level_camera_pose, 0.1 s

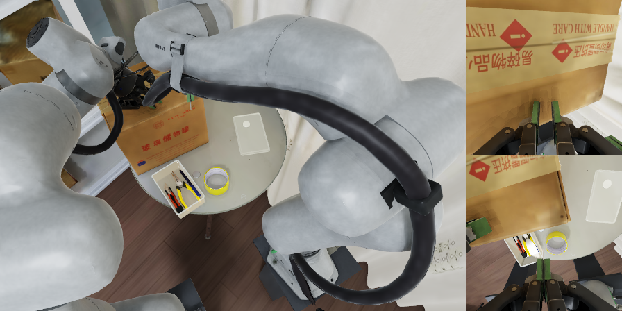R -118 656 537, -6 100 -6, 96 7 26, 4. L -226 698 551, 41 88 22, 77 -47 44, 19. Camera 988, 0 88 47, 100 0 0
R470664384494600494596507526004 L443675388541588522577453544019

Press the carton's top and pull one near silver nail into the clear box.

R469671368486599490599514505000 L440668386536591519580459544019
